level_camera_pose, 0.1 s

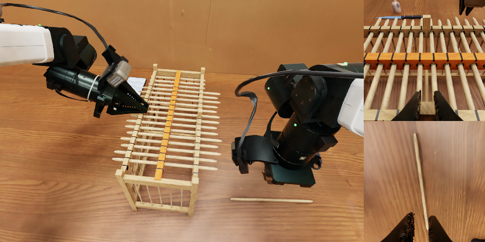R 194 394 194, 3 100 4, 11 -4 99, 14. L -87 336 335, 90 42 -10, -11 0 -99, 12. Camera 523, 1 75 66, 100 -2 0
R548599298503600504511496599014 L478584334590542490489500401012

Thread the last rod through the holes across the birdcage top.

R557602297503600504506496600014 L478586334590542489489498401000
